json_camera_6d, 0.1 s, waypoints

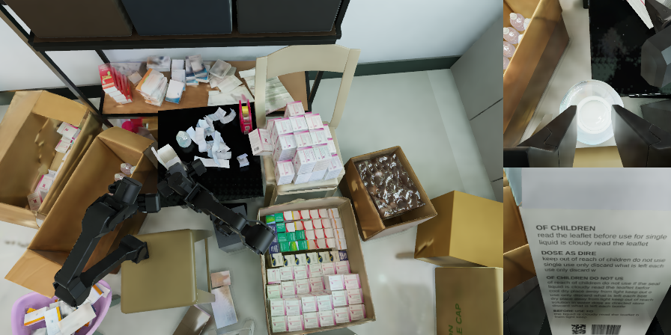R -295 2 1201, -50 -53 68, 82 -55 17, 58. L -391 112 1056, -4 -10 99, 100 -7 3, 19. Camera 1656, 0 -31 -95
{"right": {"position": [-0.295, 0.002, 1.201], "rotation": [-0.280, -0.647, -0.709, 0.820, -0.546, 0.174], "gripper": 0.058}, "left": {"position": [-0.391, 0.112, 1.056], "rotation": [-0.065, -0.992, -0.106, 0.997, -0.069, 0.032], "gripper": 0.019}}

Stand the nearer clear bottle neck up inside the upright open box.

{"right": {"position": [-0.303, -0.006, 1.219], "rotation": [-0.271, -0.633, -0.725, 0.820, -0.546, 0.170], "gripper": 0.054}, "left": {"position": [-0.392, 0.113, 1.056], "rotation": [-0.067, -0.992, -0.107, 0.997, -0.071, 0.034], "gripper": 0.013}}
